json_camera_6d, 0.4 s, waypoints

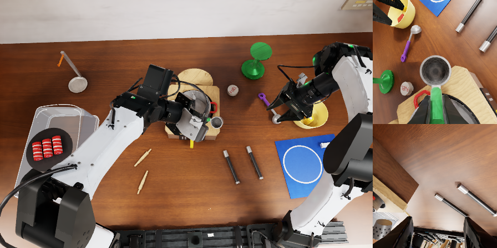R 272 -33 722, -53 42 73, 72 69 12, 46. L 44 -15 672, 78 15 61, -38 88 28, 11. Camera 796, 0 -36 -93
{"right": {"position": [0.272, -0.033, 0.722], "rotation": [0.453, -0.589, 0.669, 0.717, 0.687, 0.120], "gripper": 0.046}, "left": {"position": [0.044, -0.015, 0.672], "rotation": [0.492, 0.448, -0.747, -0.384, 0.881, 0.276], "gripper": 0.011}}

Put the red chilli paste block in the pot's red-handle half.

{"right": {"position": [0.323, -0.042, 0.746], "rotation": [0.376, -0.713, 0.591, 0.856, 0.512, 0.072], "gripper": 0.046}, "left": {"position": [-0.004, -0.053, 0.640], "rotation": [0.509, 0.294, -0.809, -0.232, 0.952, 0.200], "gripper": 0.000}}
